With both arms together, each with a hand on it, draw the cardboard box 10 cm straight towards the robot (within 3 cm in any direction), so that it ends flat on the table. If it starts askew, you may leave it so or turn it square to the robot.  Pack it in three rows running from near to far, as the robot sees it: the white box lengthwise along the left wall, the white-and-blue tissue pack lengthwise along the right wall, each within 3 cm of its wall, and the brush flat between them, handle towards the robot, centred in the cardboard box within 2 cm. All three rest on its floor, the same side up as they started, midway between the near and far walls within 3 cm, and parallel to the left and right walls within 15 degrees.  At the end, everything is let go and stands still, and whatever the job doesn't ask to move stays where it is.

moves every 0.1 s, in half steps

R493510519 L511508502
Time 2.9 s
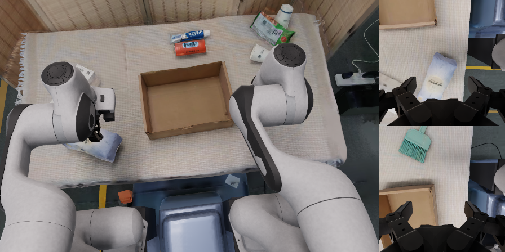C572 R550719339499600501507501400085e561635220 L424721325498600497509497400085e437635209

R484518537 L522518505
R473532561500498500500 L536528508500498500500
R465542578 L549540509
R459546584496496501500 L553546508
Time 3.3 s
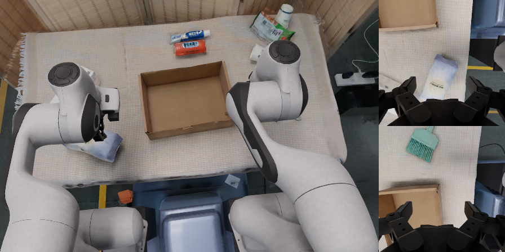C572 R548722345499600503509503400085e561633226 L428723326497600498509498400085e438635210

R455550589493498500500 L559554509501494497500
R453550593493498500500 L561556510501494497500
R452550594494498502500 L563558509499494496500
R450550595494498502465 L564558511498494497465
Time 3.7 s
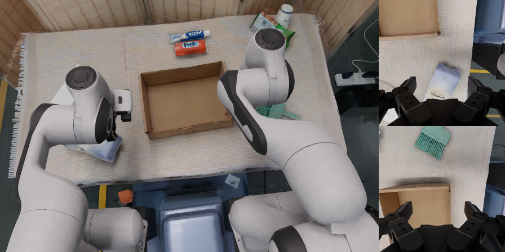C572 R544728357500600502511502401084e559628242 L435729328498600499510499401083e437633213

R451550597494500502465 L564558511498494497465
R452550594496500501468 L564558511499494498468
R453552596497500502477 L564560511499494498477
R453552596497500502486 L566560509499494498486
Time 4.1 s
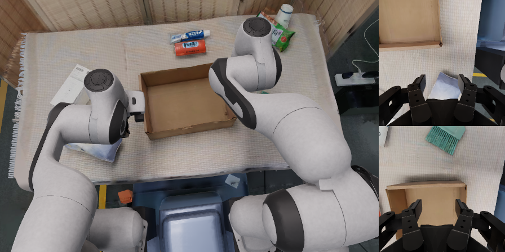C572 R538734369500600502513502401053e557627258 L443735330498600500511500401052e437632218

R454552594496500501495 L563558509498494497495
R453552596 L565558508498494497500
R452552598496500501500 L563560509498492497500
R454552597 L563560509498492497500
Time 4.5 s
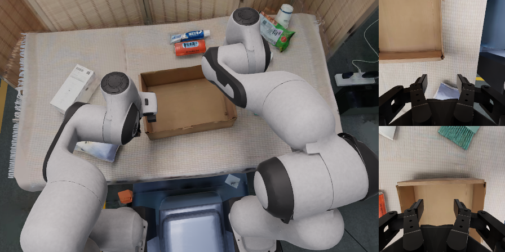C572 R533739381500600501514501401050e554628273 L452742332498600500513501401049e438630224

R456554598497498499500 L562562507498494497500
R458554599 L559566507498494497500
R458554597 L558566505498494497500
R458560597498498497500 L550572503498494497500
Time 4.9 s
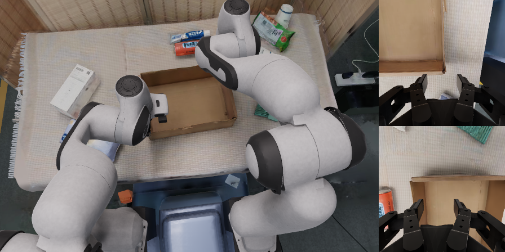C572 R527745393499600500515500401050e552633286 L459749333499600501514501401049e439628232

R460566596 L544578502498494497500
R462568592 L539580501498494497500
R469582577 L529584497496494498500
R475592564499500498500 L524586496496496498500
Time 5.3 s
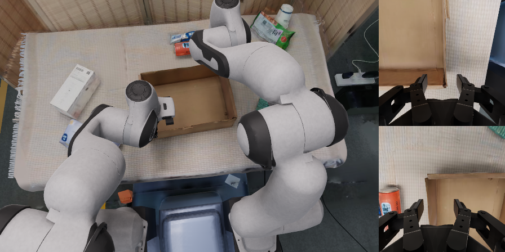C572 R523754403499600500517500401050e549639298 L463758334499600501515501401049e440627241

R481596551 L516582495
R486576538 L511566495
R490566525 L504558495
R493556519 L502550496
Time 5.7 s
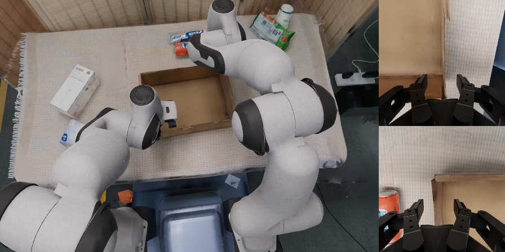C572 R521765407499600499517499401050e548644306 L465766334501600500516500401049e440627250

R494550513 L499546496
R495546510 L498542497
R495542510 L497538495
R495538510 L497534495
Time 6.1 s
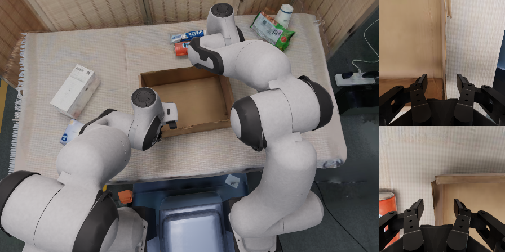C572 R521770407499600499517499401050e547646309 L466770334501600500516500401049e440628254

R495534510 L497532495
R497532509 L497530495
R497532509 L497530495
R497530509 L497528495
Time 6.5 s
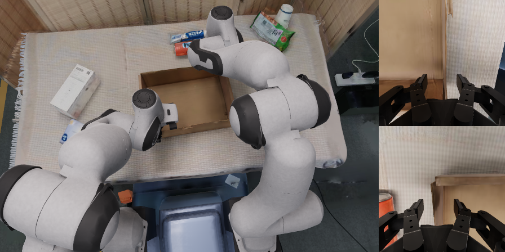C572 R521773407499600499517499401050e547648310 L465773335501600500516500401049e440628257

R497524509 L497524495
R497520509 L498520494
R497514509 L498516494
R497512509 L497514495
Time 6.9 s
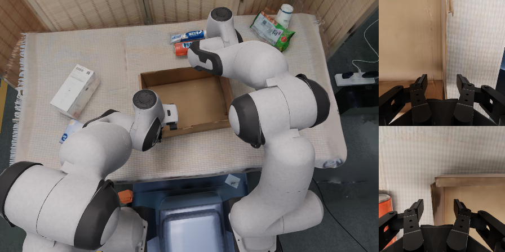C572 R521774407499600499517499401050e547648311 L465774334501600500516500401049e440628259

R497512509 L497512495
R497512509 L497512495
R497512507 L497512495
R499510506 L499510496
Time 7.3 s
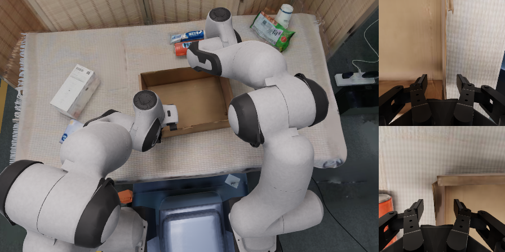C572 R520775408500600499517499401050e547649312 L465775334500600500516500401049e440628259

R502506503 L499506498
R504500502
R503498501
R502496499
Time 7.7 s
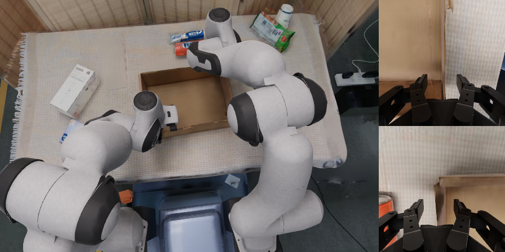C572 R521776409500600499516499401050e546650312 L465776334500600500517500401049e440628260

hold
hold
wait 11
R501498497500498500460 L500498500500500500460
R501498497500498500460 L499498498500500500460
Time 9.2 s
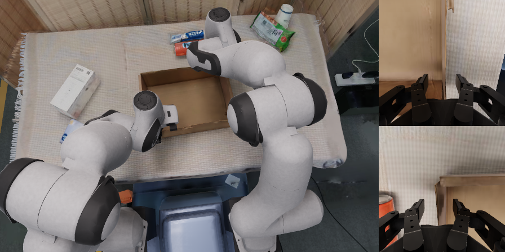C572 R521776409500600500516500401043e546650312 L465776334500600500517500401042e440628260

R501500497500498500460 L499498498500500500460
R502500496500498500461 L501500497500500500463
R501500497500498500470 L501500497500500500472
R501500497500498500479 L501500497500500500481
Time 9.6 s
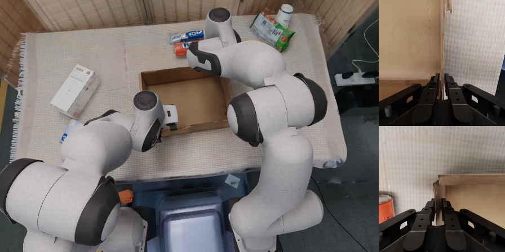C572 R521776409500600500516499401009e546649312 L465775334500600500516500401008e440628260

R500500500500500500488 L501500497500500500490
R499502498500498500494 L499502498500500500495
R497502499500498500493 L499502498500498500495
R497502499500498500493 L499502498500498500495
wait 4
R501492490 L501492490
R503482479 L501484480
R509482451500502500493 L503484453500502500495
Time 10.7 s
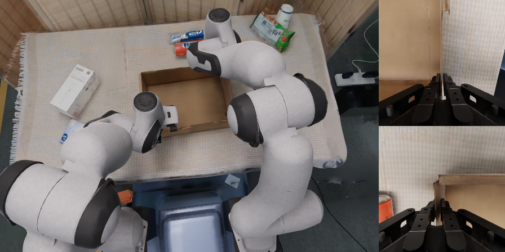C572 R521776408500600499517499401007e546649311 L465775333500600500517500401005e441628258

R516484422 L504484430
R521486405500506500493 L506486415499506498495
R521486400500506500493 L503488414500506500495
R519486409500508500493 L498488425500508500495
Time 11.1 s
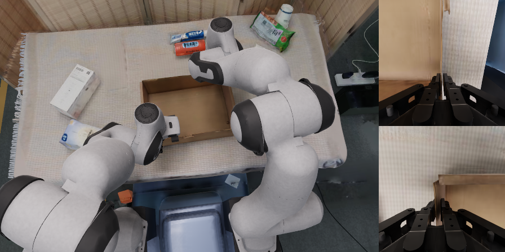C572 R523775397501600499516499401007e547644305 L467775322500600500516500401005e441627250

R514486431501506502493 L497488445500506500495
R513490444503506501493 L495492456500506500495
R511494452501506502493 L496496464
R510498457 L496500469
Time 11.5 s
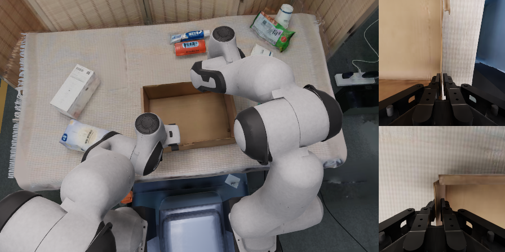C572 R524775389501600499515499401007e548640300 L467774316499600501514501401005e440627243

R509500463 L499502472498504497495
R508500468 L499502477
R507500471 L499502479
R507498474501506502493 L498500482501504497495
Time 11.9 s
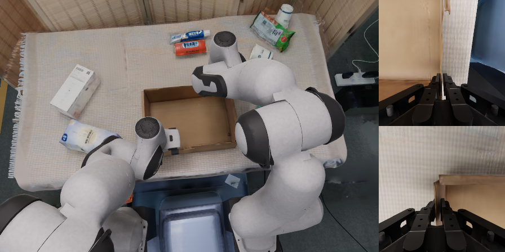C572 R525776385501600499514499401007e548639298 L467775313499600500513500401005e440627241

R507500474 L497502481
R506500477 L499502484
R505498482 L498500487
R504498488 L499500491
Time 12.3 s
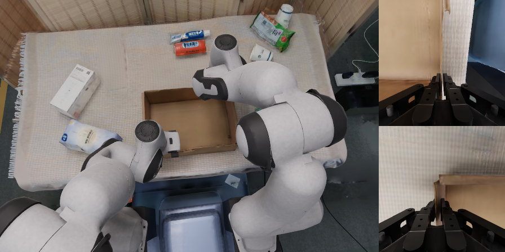C572 R525776383501600500513499401007e549638297 L467775311499600500512501401005e440627240

R502498492 L498500494
R503498493 L499500496
R501498494
R502498496
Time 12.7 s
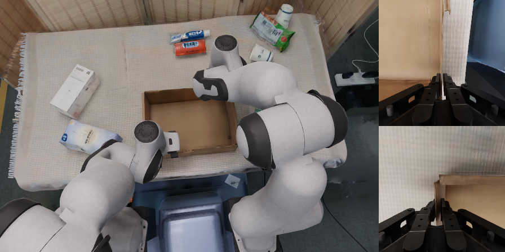C572 R526776382501600500513499401007e549638296 L466775311499600500512500401005e440627239

hold
hold
hold
hold
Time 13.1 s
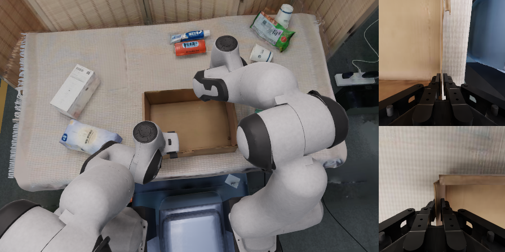C572 R526776382500600499512499401007e549637296 L466775310500600500512500401005e440627239

hold
hold
hold
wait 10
R499500503500500500535 L501500502500500500537
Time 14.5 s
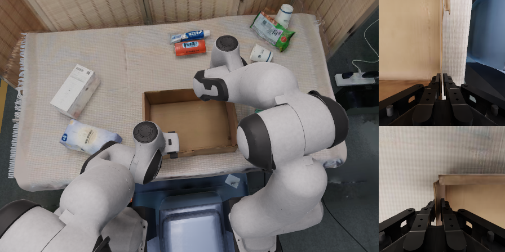C572 R526775382500600499512499401007e549637296 L466775310500600500512500401006e440627239

R499500503500500500535 L501500502500500500537
R501500502500500500534 L500500500500500500535
R502502499499500498526 L500500500500500500526
R501504497499500498517 L500500500500502500518
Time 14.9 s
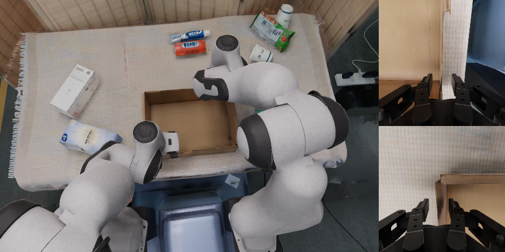C572 R526775383500600500511500401038e549637296 L467775310500600500512500401037e440627239

R501504497499500498508 L500500500500502500509
R501504497
R501504497
R501504497
R501504497
R501504497
R501504497
R501504497
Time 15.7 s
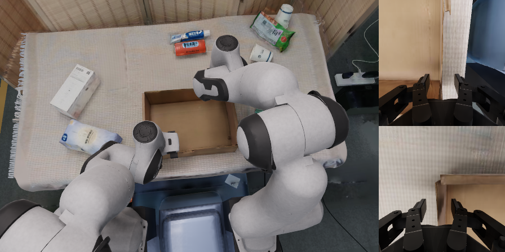C572 R526775383500600500512500401042e549637296 L467775310500600500512500401042e440627238

R501478497 L500482500
R501452497 L500466500
R493408497498498501500 L497434499
R488370496 L496406498
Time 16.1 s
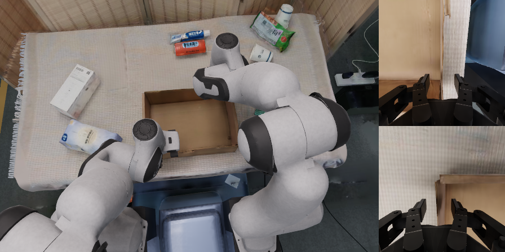C572 R526771382501600499512499401042e549636293 L467772311501600499512499401042e438628234

R459374489495490503500 L485396503503494501500
R433396477493482504500 L472398504506490501500
R412428467490478507500 L460408505506486501500
R399464463487474509500 L443434508504480502500
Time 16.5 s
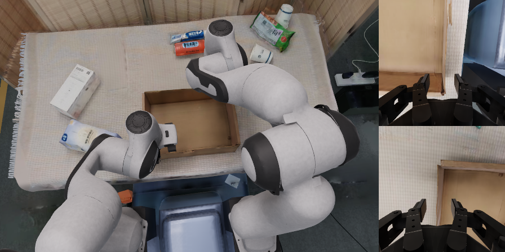C572 R518756380501600497519497402042e550632285 L466758312503600500515500401042e434631219

R396486465485474510500 L429456513505476504500
R395496468485472510500 L421472518503472505500
R423498481489480509500 L436486511502476506500
R420502483488480510500 L434494509501476504500
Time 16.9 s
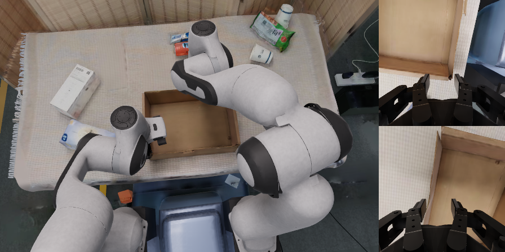C572 R506755375500600492530493405042e547633285 L458754316503600503525502403042e435633213

R415502484488478510500 L432498509501474504500
R403502480486474512500 L424500512502470503500e530508487
R418500484488480510500 L438500507503474505500e530508487
R412502483488480510500 L436500508503474505500
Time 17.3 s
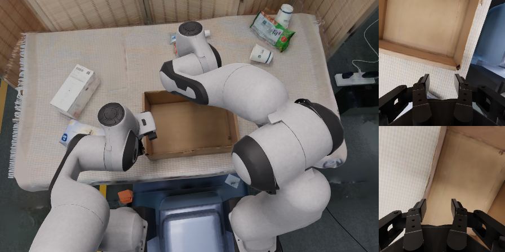C572 R495756372498599488540490409042e545634288 L450753318504600503535502406042e437633213

R411502482486478512500 L436502511503472505500
R400502479484474513500 L429502515505470504500
R418500484488480510500 L441502512505474504500
R412500483487480513518 L438504512504474502518
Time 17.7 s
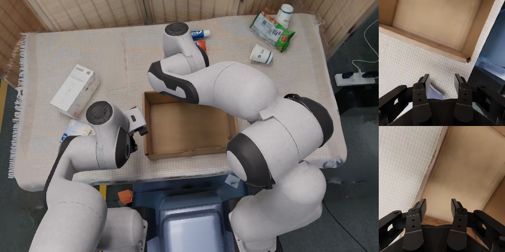C572 R484757369497599483549487414043e542636291 L443753321504600505545503411044e440633214

R409500481487478513518 L438506512502472503518
R399500478485474514516 L429508513502470503515
R417498483487480513507 L442508509502474503506
R411500482487480513500 L439510506502474503500
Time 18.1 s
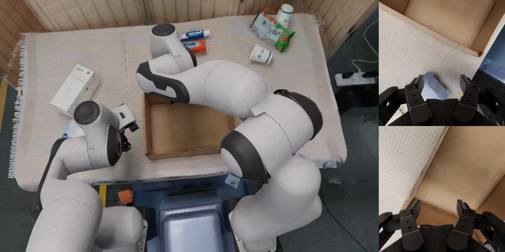C572 R473758365495598479558485420060e539638294 L436753323505600507554504416060e442633215

R409500481485478514500 L439512502502472503500
R398500479485476514500 L431512500501470502500
R415498484487480513500 L443512497499476503500
R410498483488480515500 L440514489499474503500
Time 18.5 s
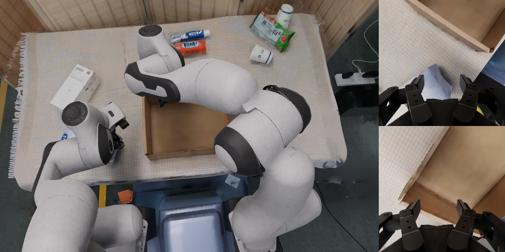C572 R462759362494596474566484427060e535641298 L428753323506599509563504423060e443632216

R406498480487478516500 L440516485499472503500
R396498477485476517500 L432518480501470502500
R414498482487480516500 L444516480501476504500
R409498481487480516500 L442516473502474503500e526504500
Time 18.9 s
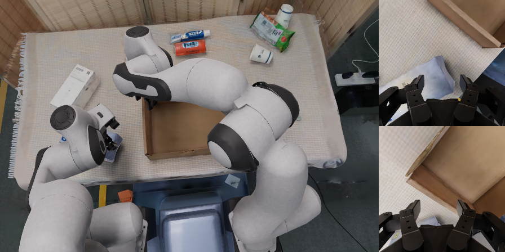C572 R451759359493595470574485434060e531645301 L421754322506599510571503430060e445632217

R406498480487478516500 L441516469501472502500
R394496476485476517500 L434516464501470502500
R411496482487482516500 L449514469502476503500
R409496481487480516500 L446512466502478503500e642532538
